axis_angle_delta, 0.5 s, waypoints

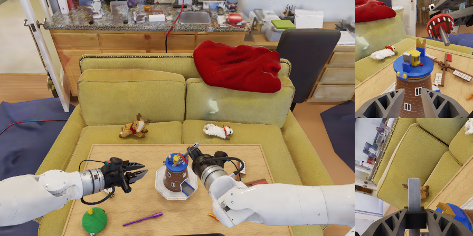R 505 -71 308, 90 27 -35, -19 -49 -85, 22. L 470 106 260, 44 -83 -34, -88 -47 0, 17. Camera -36 18 979, 73 -5 -68, -5 -100 2

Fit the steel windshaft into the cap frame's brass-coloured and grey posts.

right position: 1.4 -0.4 -0.7; rotation: 0.44 -0.20 -0.87 17.4; gripper: 0.0
left position: 0.0 0.0 0.0; rotation: 0.61 0.78 0.15 0.1; gripper: 1.7
